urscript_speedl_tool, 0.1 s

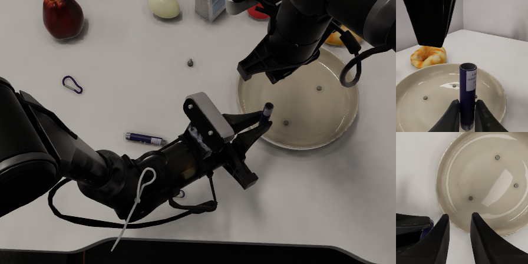R 100 548 342, -5 99 12, 86 -1 51, 18. L 76 607 287, 82 21 54, 55 1 -84, 11. Camera 715, -2 91 41, 100 2 0

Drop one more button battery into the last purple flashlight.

speedl(in_tool([0.055, 0.072, 0.114, 0.00, -0.17, 0.02]), a=5) # right
rq_move(207) # right
speedl(in_tool([0.000, 0.000, 0.000, 0.00, 0.00, 0.00]), a=5) # left
rq_move(255) # left
